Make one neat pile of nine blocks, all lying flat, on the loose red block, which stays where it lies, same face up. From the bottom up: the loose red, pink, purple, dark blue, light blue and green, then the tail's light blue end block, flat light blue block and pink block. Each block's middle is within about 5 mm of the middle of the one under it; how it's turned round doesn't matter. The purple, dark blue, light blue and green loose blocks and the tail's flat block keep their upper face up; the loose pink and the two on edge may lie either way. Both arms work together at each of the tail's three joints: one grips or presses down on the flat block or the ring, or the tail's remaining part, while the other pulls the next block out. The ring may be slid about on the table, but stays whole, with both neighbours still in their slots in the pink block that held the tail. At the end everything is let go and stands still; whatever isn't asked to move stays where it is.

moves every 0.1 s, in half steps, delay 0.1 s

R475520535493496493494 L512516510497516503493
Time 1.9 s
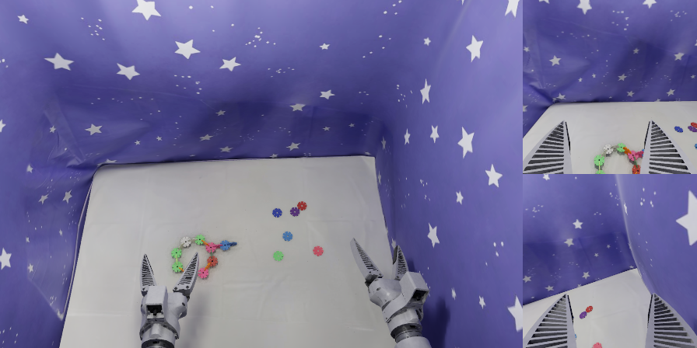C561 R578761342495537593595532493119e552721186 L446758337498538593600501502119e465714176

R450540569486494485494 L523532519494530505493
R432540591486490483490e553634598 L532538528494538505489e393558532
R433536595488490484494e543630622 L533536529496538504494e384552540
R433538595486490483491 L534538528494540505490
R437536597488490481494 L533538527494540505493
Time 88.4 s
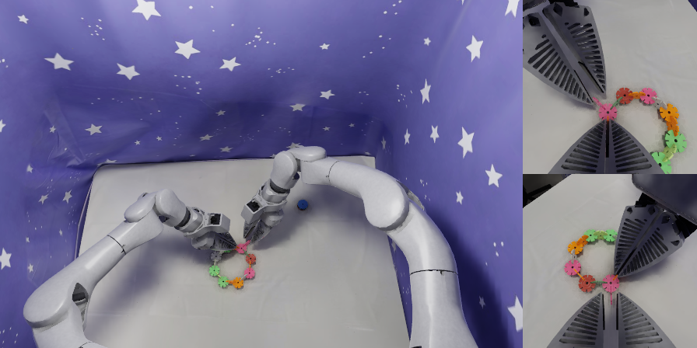C561 R494807363465589471437500577019e577694331 L483811358550587495490500400001e400700296

R496500498
R496500498
R497498497
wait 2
R498498504
R500498503
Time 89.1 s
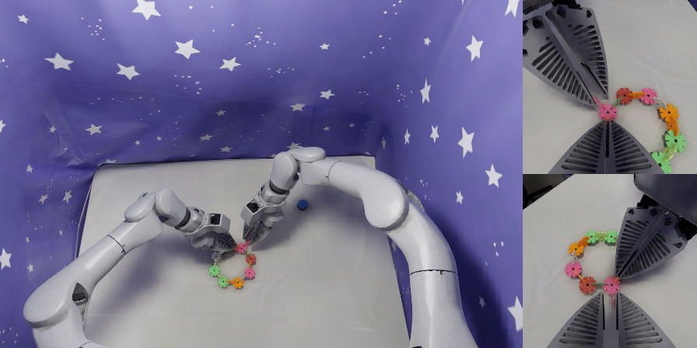C561 R494808362465589471437501577019e577694331 L483811358550587495490500401001e400700296

hold
hold
hold
hold
R500508503
R498514504
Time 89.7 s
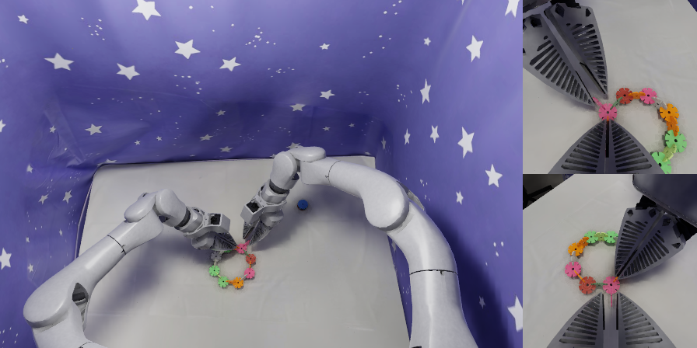C561 R494807362465589471437500577019e577694331 L483811358550587495490500401001e400700296

R499520501
R499520496
R500514494
R502512493
R502514493
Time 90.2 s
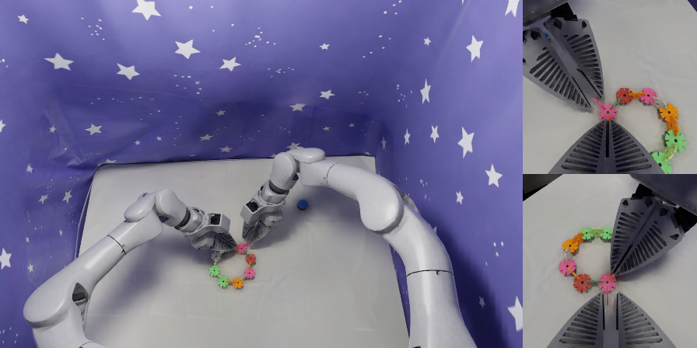C561 R493810364464589472438500578019e575697331 L483811358550587495490500401001e400700296

R503514494
R503514494
R503514494
R503514494
R504510493
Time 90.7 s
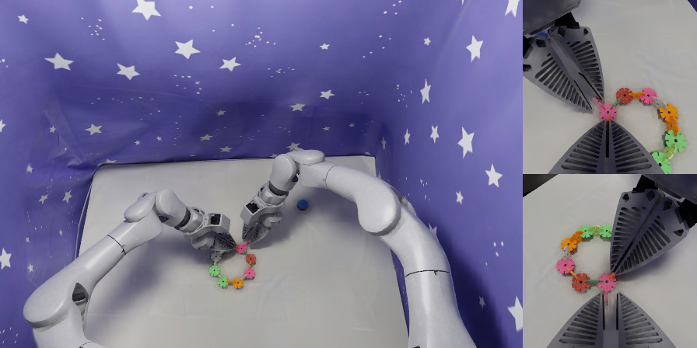C561 R493812364464589472438500578019e574699330 L483811358550587495490500401001e400700296

R504506493
R503506494
R504506496
R504506496
R502502496
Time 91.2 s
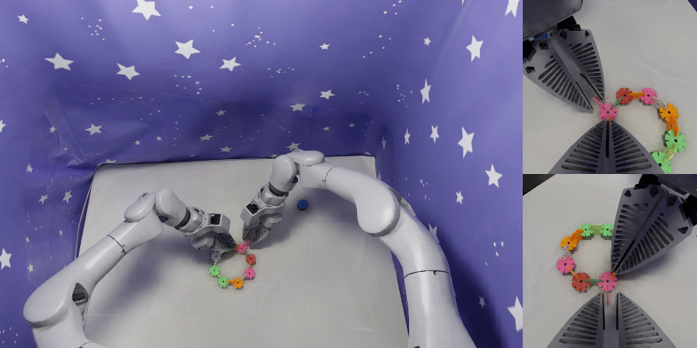C561 R494813363464589471437500578019e574700330 L483811358550587495490500401001e400700296

hold
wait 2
R501500499500500500495
R501500499500500500495
R501500501500500500493
R500500503500502500494
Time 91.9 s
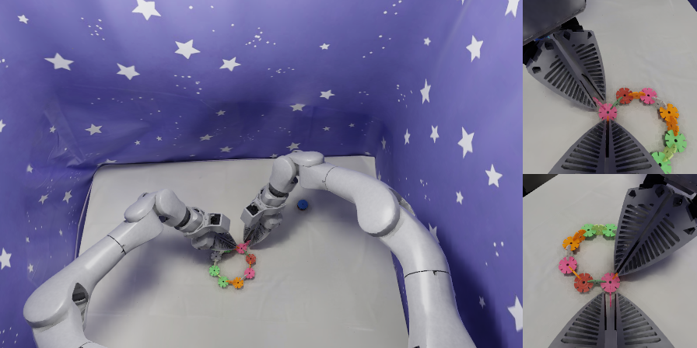C561 R494813363465589471437500577013e574700330 L483811358550587495490500401001e400700296

R499500501500500500495
R500500500500500500495
hold
hold
hold
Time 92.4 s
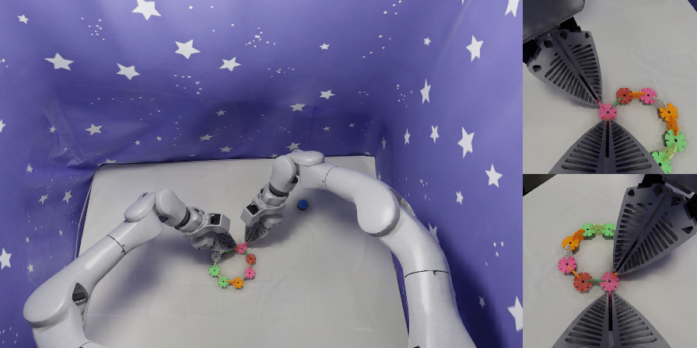C561 R494813363465589471437500578001e574700330 L483811358550587495490500401001e400700296

hold
R504500504
R511500509
R514500512
R517500512
R518494513
R521488516
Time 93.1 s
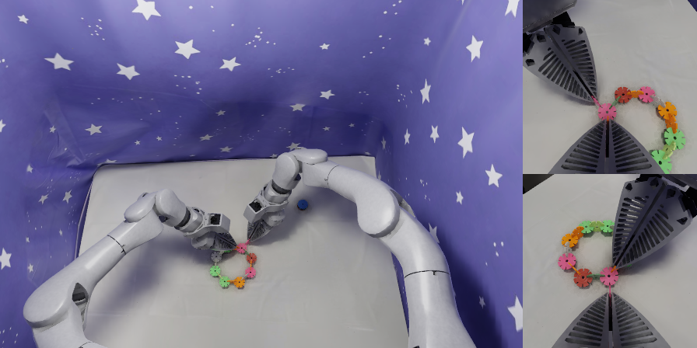C561 R496813365465589471437500578001e575701330 L483811358550587495490500401001e400700296

R512492510
R504496504
R501498499
hold
hold
